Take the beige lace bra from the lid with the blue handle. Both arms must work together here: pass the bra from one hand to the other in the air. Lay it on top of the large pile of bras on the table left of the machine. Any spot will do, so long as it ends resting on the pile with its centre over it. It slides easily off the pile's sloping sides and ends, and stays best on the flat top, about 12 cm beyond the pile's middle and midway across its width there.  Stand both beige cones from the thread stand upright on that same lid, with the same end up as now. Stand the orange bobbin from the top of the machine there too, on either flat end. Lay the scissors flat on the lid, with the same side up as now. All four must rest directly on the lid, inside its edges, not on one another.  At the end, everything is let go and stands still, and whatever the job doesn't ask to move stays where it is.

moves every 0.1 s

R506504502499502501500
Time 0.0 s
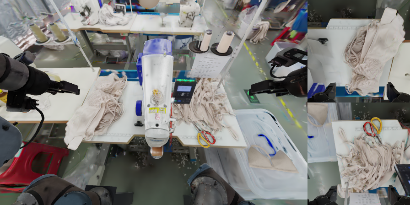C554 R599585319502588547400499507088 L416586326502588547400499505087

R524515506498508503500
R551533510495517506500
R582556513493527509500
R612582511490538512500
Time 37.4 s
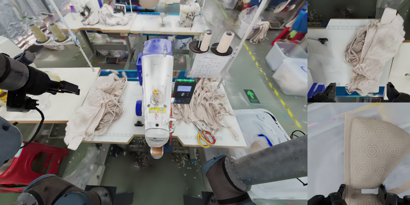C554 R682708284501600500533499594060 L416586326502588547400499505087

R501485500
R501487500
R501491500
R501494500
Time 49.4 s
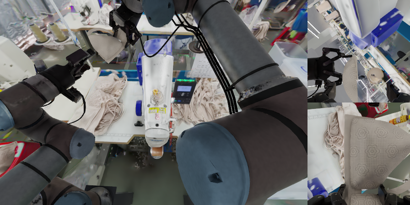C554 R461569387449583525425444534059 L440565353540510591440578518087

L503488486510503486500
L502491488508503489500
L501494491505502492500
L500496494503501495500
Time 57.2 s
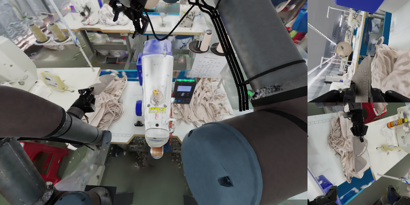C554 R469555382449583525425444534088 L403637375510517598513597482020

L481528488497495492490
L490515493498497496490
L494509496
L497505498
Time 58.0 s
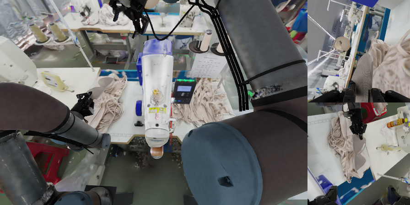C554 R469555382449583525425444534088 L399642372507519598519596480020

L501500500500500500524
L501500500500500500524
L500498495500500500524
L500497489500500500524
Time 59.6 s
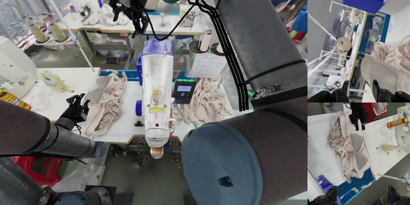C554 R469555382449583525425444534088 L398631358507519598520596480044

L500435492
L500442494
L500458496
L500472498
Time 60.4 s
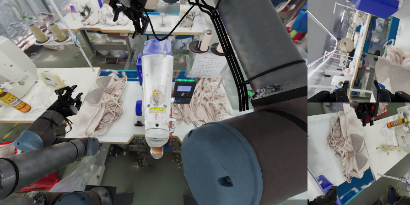C554 R469555382449583525425444534088 L398614356507519598519596480044

hold
L500502500
L500503500
L500503500
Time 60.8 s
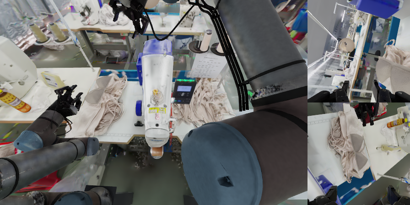C554 R469555382449583525425444534088 L398614356507518598519596481044

L500503500
L500502500
hold
hold
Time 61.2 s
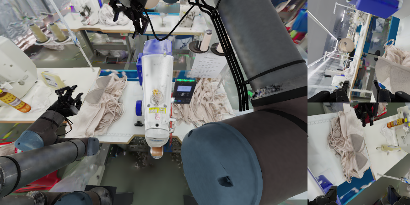C554 R469555382449583525425444534088 L398615356507518598519596481044

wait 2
R502502496500499498500
R507508485501495494500
R516516469501490488500
R526525448501483481500
R538534428501476475500
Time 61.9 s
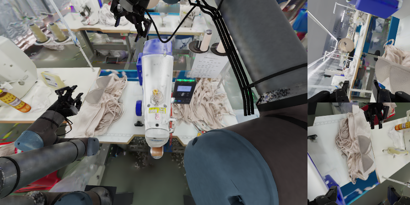C554 R473559376455587522418450528088 L398614356507518598519596481044

R549541411500470470500
R559545398498465467500
R565546391496461466500
R552535414496469473500
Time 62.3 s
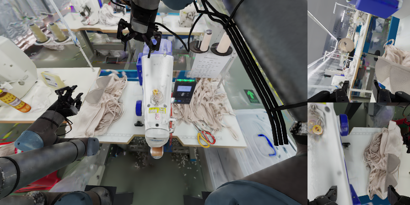C554 R485569354475596512404474504088 L398614356507518598519596481044

R553533416495469475500
R551529422494470477500
R548526428493472480500
R540521441494477484500
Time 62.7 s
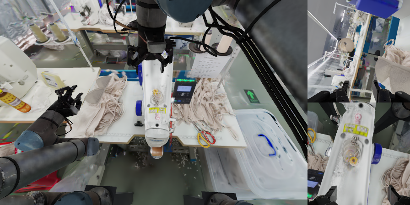C554 R498576335492600503402493480088 L398614356507518598519596481044

R528514459496484489500
R517508475497490493500
R509504487499495496500
R504502493499497498500
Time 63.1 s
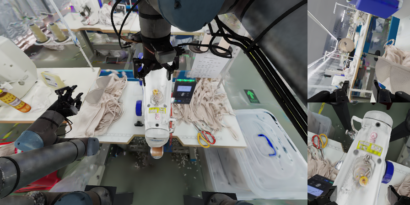C554 R503579328499600500404499470088 L398614356507518598519596481044

R501501497
hold
hold
hold
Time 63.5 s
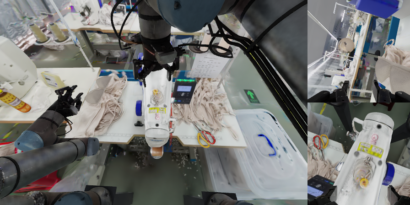C554 R503579327500600500405500469088 L398614356507518598519596481044

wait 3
R498510501
R495530501
R494541500
R495537500
R496526499
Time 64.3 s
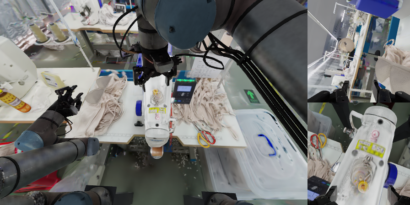C554 R502586327500600499405500469088 L398614356507518598519596481044

R498515499
R499507499
R499503500
hold
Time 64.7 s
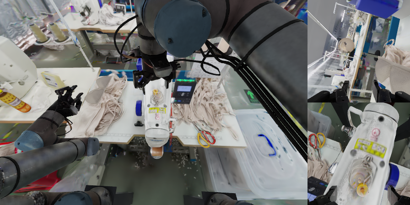C554 R502589327500600499405500469088 L398614356507518598519596481044

hold
hold
hold
hold
R500500500500500500460
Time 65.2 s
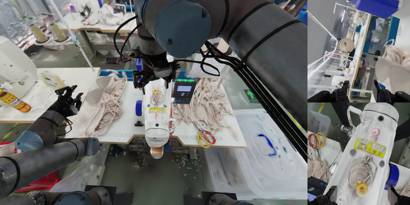C554 R501589327500600500405500469088 L398614356507518598519596481044

R500499500500500500460
R501499500500500500460
hold
R501499500500500500460
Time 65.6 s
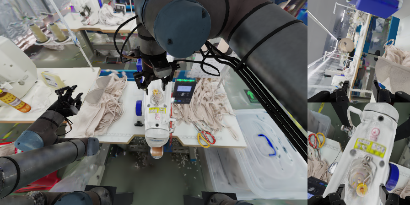C554 R502589327500600500405500469056 L398614356507518598519596481044

R500499500500500500460
R500499500500500500460
R500499500500500500460
R500499500500500500460
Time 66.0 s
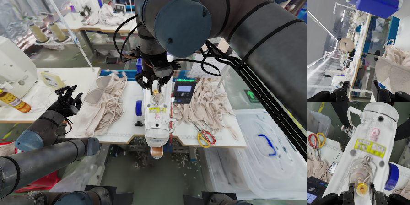C554 R502589327500600500405500469024 L398614356507518598519596481044

R500499500500500500472
R500490504500500500481
R500480509500500500481
R511467512500503500481
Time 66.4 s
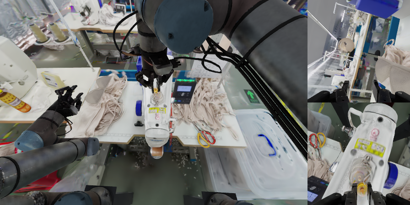C554 R502586328500600500405500469019 L398614356507518598519596481044

R522457514500505500490
R541450511500509500490
R555447508500512500490
R567445506500515500490
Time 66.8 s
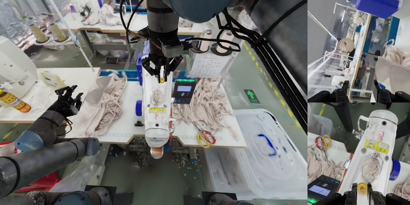C554 R510575331500600500403500476019 L398614356507518598519596481044

R573444503500516500490
R557457502500513500490
R559457501500513500490
R561456501500513500490
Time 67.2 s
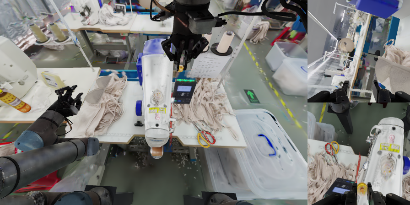C554 R525563332500600500401500487019 L398614356507518598519596481044

R563455501500514500490
R564454501500514500490
R556459501500512500490
R548466501500511500490
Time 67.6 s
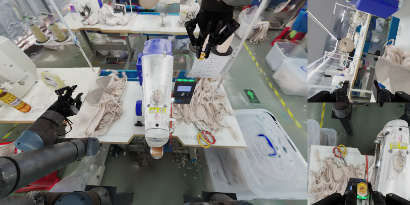C554 R540552332500600500400500499019 L398614356507518598519596481044

R534477501500507500490
R521486501500505500490
R512493501
R506497501
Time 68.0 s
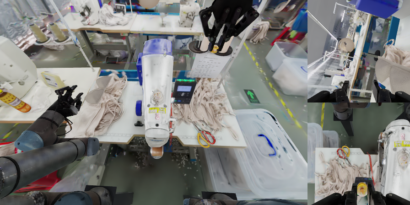C554 R547548332500600500400500504019 L398614356507518598519596481044

R503499501
hold
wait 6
R502502503
R509509511
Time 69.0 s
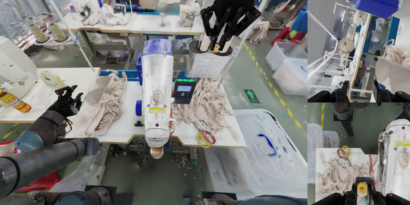C554 R547548332500600500400500504019 L398614356507518598519596481044

R520519524500501500490
R536533539
R554549553500503500490
R574565563500504500490
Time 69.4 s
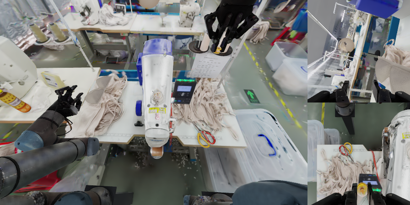C554 R555555341500600500400500505019 L398614356507518598519596481044

R594581569500505500490
R578567554500504500490
R594579552500505500490
R610593546500505500490
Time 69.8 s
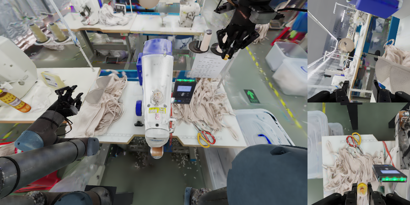C554 R575572356500600500400500509019 L398614356507518598519596481044

R592577535500505500490
R611594529500505500490
R584571517500504500490
R605590510500505500490
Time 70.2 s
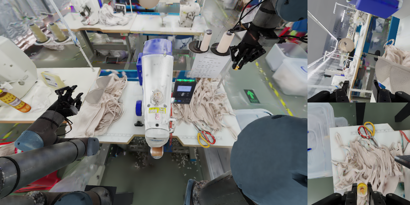C554 R599592364499600500401499513019 L398614356507518598519596481044

R581570504500504500490
R604592494500505500490
R580572492500504500490
R602594478500505500490
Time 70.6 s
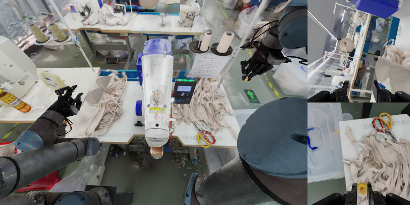C554 R621612364499600500401499517019 L398614356507518598519596481044

R578573479500504500490
R597595462500505500490
R573574468500504500490
R588595448500505500490
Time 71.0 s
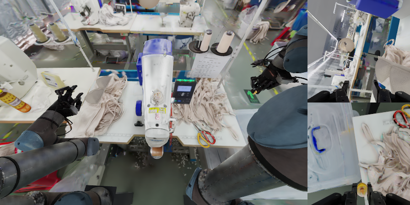C554 R642632357499600500402499520019 L398614356507518598519596481044

R566573457500504500490
R577592436499505500490
R557570448499504500490
R564588427499505500490
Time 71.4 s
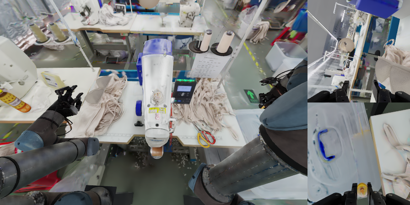C554 R659652345499600500403499524019 L398614356507518598519596481044

R547567441500504500490
R550582421500505500490
R547591403500505500490
R536575418500504500490
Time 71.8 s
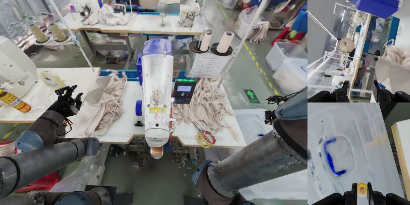C554 R672671327499600500404499527019 L398614356507518598519596481044

R530580406500505500490
R519579399500505500490
R512562419500505500490
R504562414500505500490
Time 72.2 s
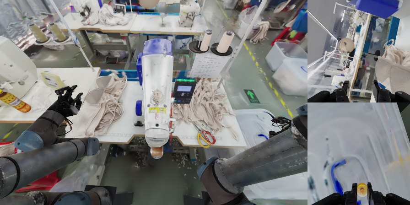C554 R678689305499600500405499531019 L398614356507518598519596481044

R496558415500505500490
R490556414500505500490
R485551418500505500490
R482542428500504500490
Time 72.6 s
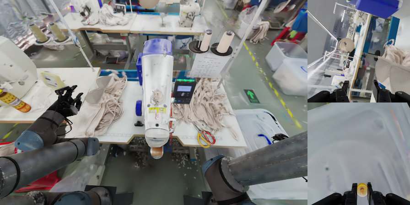C554 R677702285499600500406499535019 L398614356507518598519596481044

R482533442499503500490
R485523458
R489514473
R494508484
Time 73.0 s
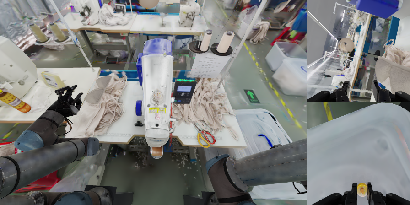C554 R673709274499600500407499537019 L398614356507518598519596481044

R497504492
R498502496
R499501498
hold
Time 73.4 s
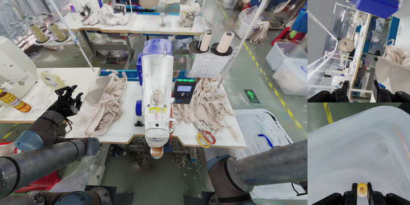C554 R673709273499600499407500537019 L398614356507518598519596481044

hold
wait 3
R500500500500501500540
R500499500500501500540
R500499500500501500540
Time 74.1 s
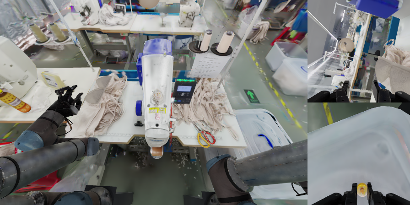C554 R673710272499600499407500537022 L398614356507518598519596481044

R500499500500500500540
R500488500500500500540
R500476500501500500540
R500458500501500500534
